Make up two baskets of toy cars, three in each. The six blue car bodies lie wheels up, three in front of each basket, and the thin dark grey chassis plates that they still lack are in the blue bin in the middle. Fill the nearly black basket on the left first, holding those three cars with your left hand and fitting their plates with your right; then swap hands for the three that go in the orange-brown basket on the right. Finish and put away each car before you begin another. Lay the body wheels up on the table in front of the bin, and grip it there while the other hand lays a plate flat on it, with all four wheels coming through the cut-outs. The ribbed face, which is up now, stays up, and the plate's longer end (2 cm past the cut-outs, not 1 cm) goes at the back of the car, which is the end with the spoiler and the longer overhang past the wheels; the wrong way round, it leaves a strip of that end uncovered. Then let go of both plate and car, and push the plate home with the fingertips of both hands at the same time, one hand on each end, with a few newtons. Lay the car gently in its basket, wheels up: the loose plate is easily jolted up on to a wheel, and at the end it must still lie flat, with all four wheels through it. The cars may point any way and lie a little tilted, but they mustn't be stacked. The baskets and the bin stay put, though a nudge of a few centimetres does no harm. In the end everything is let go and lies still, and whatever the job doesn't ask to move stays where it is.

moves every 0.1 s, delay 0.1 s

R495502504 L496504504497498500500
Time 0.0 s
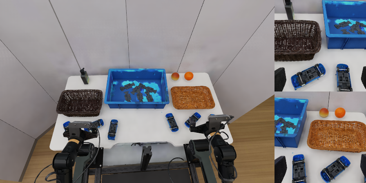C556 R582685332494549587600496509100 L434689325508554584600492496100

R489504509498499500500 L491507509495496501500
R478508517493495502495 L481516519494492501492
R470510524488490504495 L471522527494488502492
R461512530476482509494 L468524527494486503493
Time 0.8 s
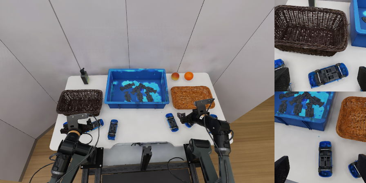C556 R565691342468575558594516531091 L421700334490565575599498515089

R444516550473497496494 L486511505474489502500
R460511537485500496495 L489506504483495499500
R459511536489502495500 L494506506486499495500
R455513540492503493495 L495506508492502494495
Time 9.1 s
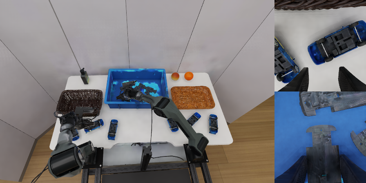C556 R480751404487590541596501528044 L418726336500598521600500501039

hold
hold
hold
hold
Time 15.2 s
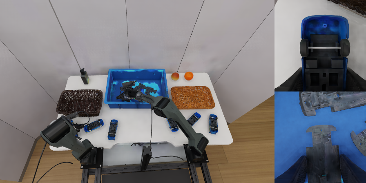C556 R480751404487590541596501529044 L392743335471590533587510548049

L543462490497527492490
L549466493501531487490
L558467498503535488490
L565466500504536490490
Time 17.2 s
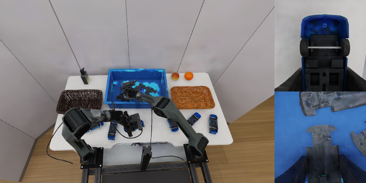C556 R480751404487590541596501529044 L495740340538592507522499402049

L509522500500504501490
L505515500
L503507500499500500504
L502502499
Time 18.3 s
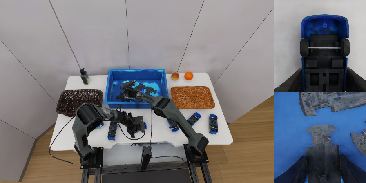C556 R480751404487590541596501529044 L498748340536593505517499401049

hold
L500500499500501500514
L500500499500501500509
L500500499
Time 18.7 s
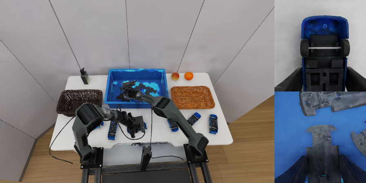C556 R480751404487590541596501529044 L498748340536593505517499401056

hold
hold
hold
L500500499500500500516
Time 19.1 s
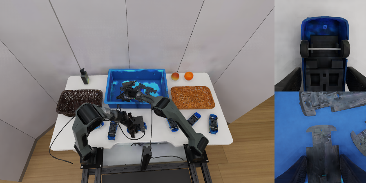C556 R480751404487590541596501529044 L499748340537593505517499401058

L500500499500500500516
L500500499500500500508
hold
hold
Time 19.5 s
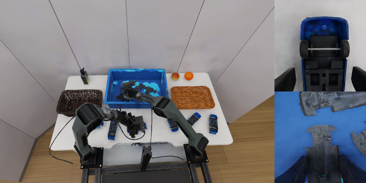C556 R480751404487590541596501529044 L499748340537593505517499401073

hold
L500499500501499501500
L500499500503499501500
R501495500 L499498502505498502500
R501489500500499500490 L499496503508497503500
R504475500500493500490 L498495504509496504500
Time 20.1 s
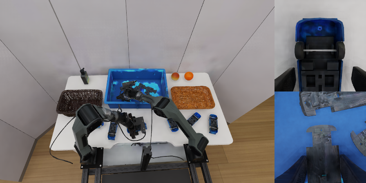C556 R480751404487590541596501529044 L499748339535593507517501402073

R506461501500489500490 L498495504509496504500
R506448501500483502490 L498495504509496503500
R502435503502479505490 L499494504510496501500
R498429503504476507490 L496488503508497489508
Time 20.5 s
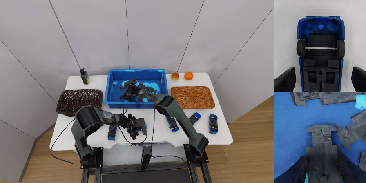C556 R487746403489594534591497541044 L498747340529594516520511403073

R499429502505475508490 L495483504508498480508
R495445501505483507490 L497484501504501480500
R496448497504482507490 L496488499497504478500
R499446493504480507490 L492492497492508477500
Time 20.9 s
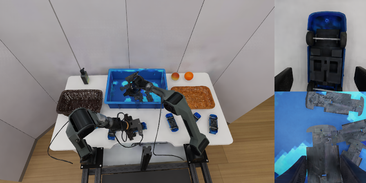C556 R490733403479594528579499561044 L495744340542588525524515404081

R504441485504476506490 L488494494490510474500
R506439480505475507490 L487494491490512473500
R508445473505476507490 L485498490494509471500
R508452468505477507490 L484499490499507469500
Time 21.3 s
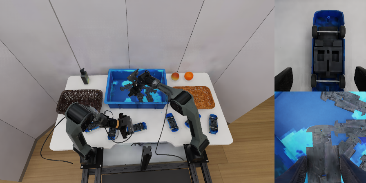C556 R496722397472594519561502579044 L490743340566574514519501402081

R506461463505480507490 L490506493502504476500
R505468461506483507490 L496512496503503484500
R504475461506486507490 L500513496502502492500
R502479462507488507490 L501511497501501495500
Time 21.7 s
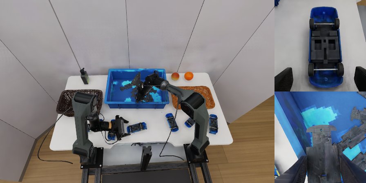C556 R503717382468594509542506591044 L486747339581557511515498401081

R498484463507489508490 L501504500500500497489
R497488463508490508490 L501501502500499498489
R496493465508489508490 L501499503500498498485
R496496466507489508490 L501498502500498498490
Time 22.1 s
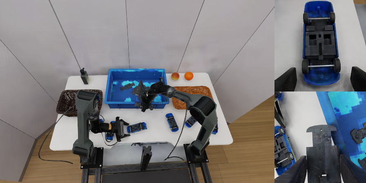C556 R509719367467594503529507595044 L486749338582556510513499401068

R496500468507487508490 L501498502500499498487
R495502469507485508490 L501498501499499498490
R493506471507483508490 L501499501499499498483
R490509472507483508490 L501499501500500499487
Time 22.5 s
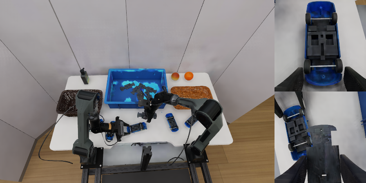C556 R513726352466594496512508599044 L486749338583555511514499401051

R484510477507484508490 L501498500500500502492
R478511482507486508490 L501496500500500504492
R473508492507491507490 L502494501499500511492
R471506498506495506490 L502492500498500516490
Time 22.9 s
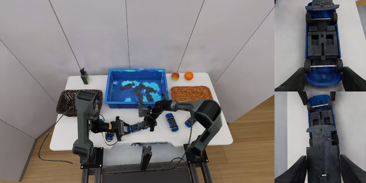C556 R512734341465593489493509599044 L487748339582557511514499401049

R474499504506498506490 L502492500497499519490
R476494508506500506490 L501493501497498519490
R479489511507501506490 L501494502498498514490
R481487512507502506490 L500496501499499510490
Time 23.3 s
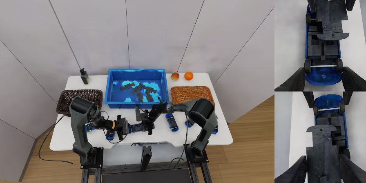C556 R509739338466593487488509599044 L488746338569572509514498401049

R483485512506502507490 L499497501500500506490
R484485512506502507490 L499498501501500504490
R484485512506502506490
R485486512506502506490
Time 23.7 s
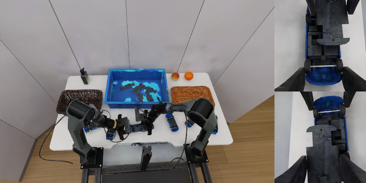C556 R508739338465593488488508599044 L488745338565575508515497401049

R487487510505502505490 L499499502
R491490507504501504490
R495493504502501502490
R498497501
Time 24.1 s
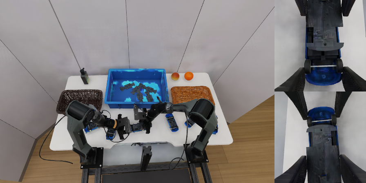C556 R505736341461592493489503599044 L488745339564576508515498401048

R499499500
hold
hold
hold
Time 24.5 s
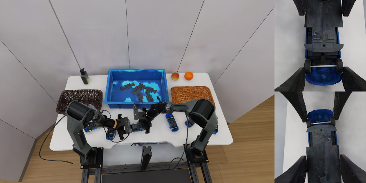C556 R505736341460591493489503599044 L488745339564576509515498401048

R496505500500499501490 L500501500
R492510499
R487512499500498502490 L500502499
R484512498500497502490 L500502499
R484509498500497502490 L500502499
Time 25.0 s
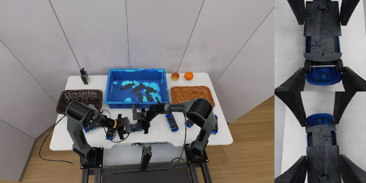C556 R502737341458591493489502599044 L488745339564576509515499401048

R485507497499497502490 L500502499
R490506498 L500502500
R495507498 L500502499
R499508498 L500502499
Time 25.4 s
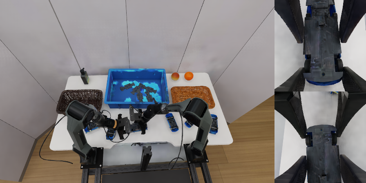C556 R497739340456590492486502599044 L488745339564576509514499401048

R501510498 L500502499
R501510498 L499502499
R502510498 L499501499
R503509497 L499501499
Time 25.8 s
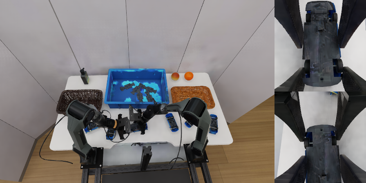C556 R496740341456589492486502599044 L488745339564576509515499401048

R504507497 L499501499
R504507497
R504507497
R504507497
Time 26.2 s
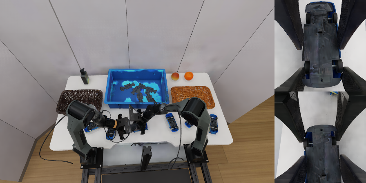C556 R496740341455589492486502599044 L488745339564576509515499401048

R504505497
R503503498
R503503499
R502502499
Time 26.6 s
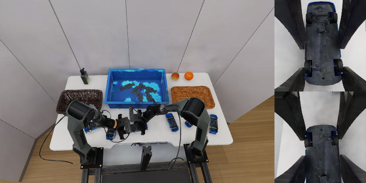C556 R497741340456589491485502599044 L488745339564576509515499401048

R501502499
hold
hold
hold
R500500500500500499514
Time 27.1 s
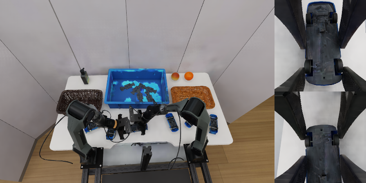C556 R497742340456590491485503599044 L488745339564576509515499401048

R500499500500500499509
R500495500500500500512
R499490501501500500507 L499500500
R499485501501500501506 L499499500499500500515
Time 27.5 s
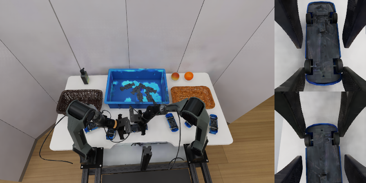C556 R498742340458590491486503599058 L488745339564576509515499401048

R498481501 L499499500499500500515
R502478501 L500491501500500500512
R507478502 L502483501
R517482504 L504479503
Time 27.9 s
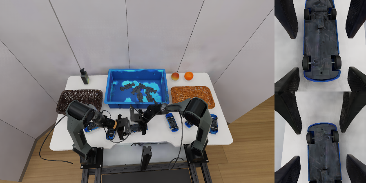C556 R499739340458590491486503599062 L487745338563578507514498401064

R527489505 L505480504
R525493504 L507484505
R517494502 L508487506501500497500
R508493501 L508490506502500497500
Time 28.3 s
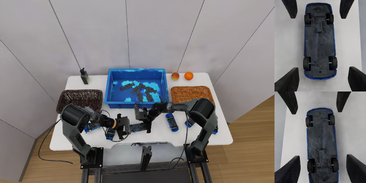C556 R506737342458590492487503599062 L487741337562578507515497401064

R502493500 L507491506502500497500
R500493500 L507492506502500497500
R499493500 L507491506502500497500
R499494500 L507491506502500497500
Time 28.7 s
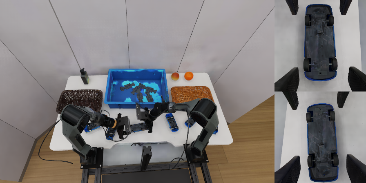C556 R508737342458590492486503599062 L487741338562578507515497401064

R499494500 L506492505502500497500
R499495500 L505493504502500497500
R499497500 L504496502
R499498500 L503497501
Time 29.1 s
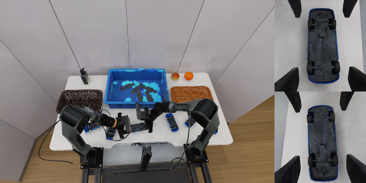C556 R508735342457590492486502599062 L488740339563577508515498401064

L503497500
L502498500
hold
hold
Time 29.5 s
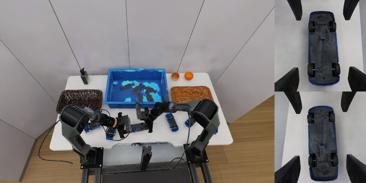C556 R508735341457590492486502599062 L489739339564576508515498401064

hold
hold
hold
R501501501501500500462 L500501500500500501460
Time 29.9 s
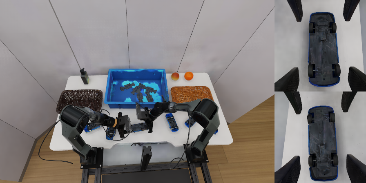C556 R508735341457590492486502599062 L489739339564576509515498401064

R503502501501500500462 L500502500500500501460
R506506502501500500461 L500504500500500501460
R510510502500500500479 L500506501500500501477
R512515502500500500493 L501509501500500501490
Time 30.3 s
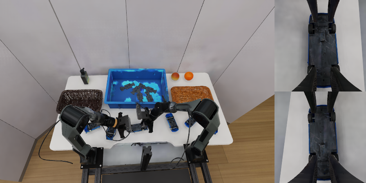C556 R508735341456590491485502599011 L489739339565576509515499401013

R512518503 L501511500
R509520503 L501511500
R506519502 L501510500
R504516501 L501508499
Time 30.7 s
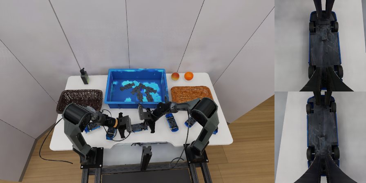C556 R511739342455589491485502599006 L490741340564576509515500401006

R504512501 L501506499
R504509500 L500505499
R504507500 L500504499
R504507500 L500504499
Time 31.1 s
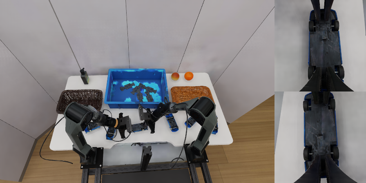C556 R511741343455589492485501599006 L490742340564576509515500401006

R504507500 L500504499
R504507500 L500503499
R503505500
R502504499 L499502499
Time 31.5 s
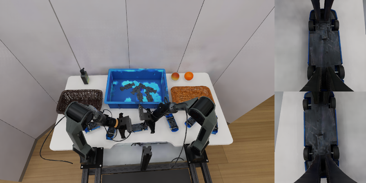C556 R511742343455589492485502599006 L490743340564576509515499401006

R502504499 L498502499
R502504499 L498502499
R502503499 L498502499
R501503499 L498502499
R501503499 L498502499
R502503499 L498502499
R502503499 L498502499
R501503499 L499502499
R501503499 L498502499
R502503499 L499501499
R502503499 L499501499
R501503499 L499501499
R501503499
R502503499
R502503499
R502503499
R501500500 L499499500
R500497500500500500500 L500497501500500500500
R499494500 L500494501
R498491500 L500492501
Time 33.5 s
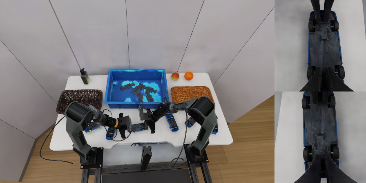C556 R511742343456589492486502599006 L490742340565576508515498401006

R496483501 L500487502
R493475501 L501482503
R494466506501503502505 L504475504507494498509
R495461510501507502505 L508471506514490498509
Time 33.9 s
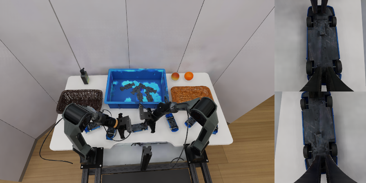C556 R512739343457590492487502599007 L489741338562578508515498401008

R500452525501518501512 L509474507516488501513
R504445539501528500510 L508479508515487504509
R509443554500536499514 L509483508510490512520
R514444563500540499510 L510485506506492518516
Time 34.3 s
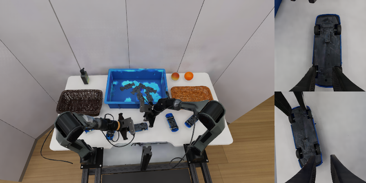C556 R512726351457590502508502600022 L490737339553581526524514404026

R518453570500541499513 L511485507501495518517
R520460574500541499509 L511486506497496516510
R523481576500542498514 L511489502491502511509
R525499574499543498510 L510492499487504506506
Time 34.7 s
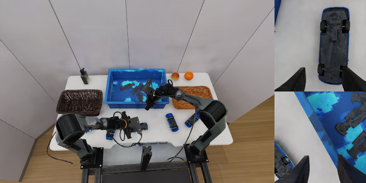C556 R516714374464591519552502586040 L491735340531591528524521405048

R524523562499543498514 L510493499485506499508
R522538550499543499510 L510493502484506494505
R515539534501536500509 L512492504488504497513
R509533523503530501505 L514491505492503501511
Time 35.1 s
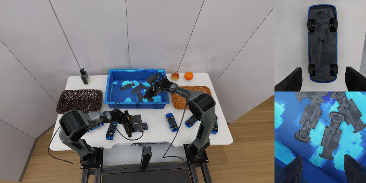C556 R524725393482594529586501552057 L493735338529596508517503402059

R504519514504520502500 L511492507497500503510
R500510508503513502500 L508493508500499504505
R497501505503506501500 L506493508
R496495504503502501500 L506493508503498499500
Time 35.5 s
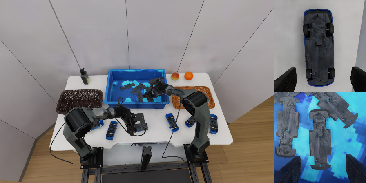C556 R527735396489594533595500530060 L495735338524597500515496401071

R496492504 L506493508503498497500
R497492504 L507493508503499497500
R497492503 L506493507503499497500
R497492503 L505493506502499497500
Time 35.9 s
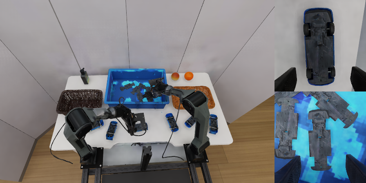C556 R527735397490594533596500529060 L495735339522597500516497401071

R497492503 L504495505502499498500
R497493503 L503495504
R498494502 L502496503
R498495502 L502497503
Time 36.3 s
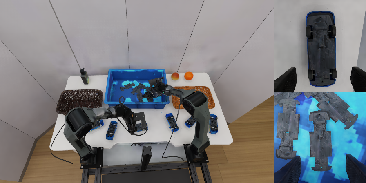C556 R526735397490593534595500530060 L496734339523597501516497401071

R499496502 L502498502
R499498502 L501499502
R499499502
hold
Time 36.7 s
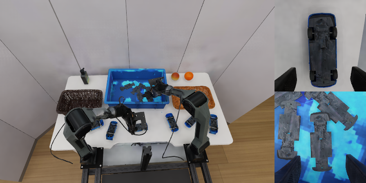C556 R526734397489593535596500530060 L496733340524597502516498401071

hold
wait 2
L503502500500500503500
L507505500500499506500
L511517500500498510500
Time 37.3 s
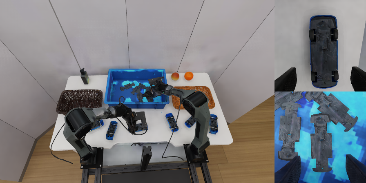C556 R526733397489593535596500530060 L497733341524597504517500401071

L511531498498498514500
L506536496498499512500
L501534496498499508500
L498525496498500505500
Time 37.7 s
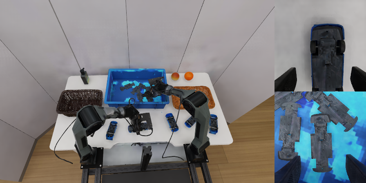C556 R526733397489593535596500530060 L501740342514599504518502402071

L500518498
L499512498499500502482
L499508497499500501482
L499507497499500501491
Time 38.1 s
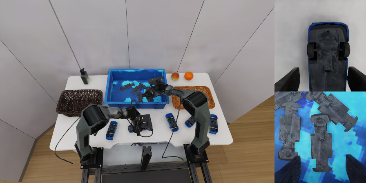C556 R526733398489593535596500530060 L501744342512599504519501402058

L498506496
L497506496
L497507496
L497506496499500502487
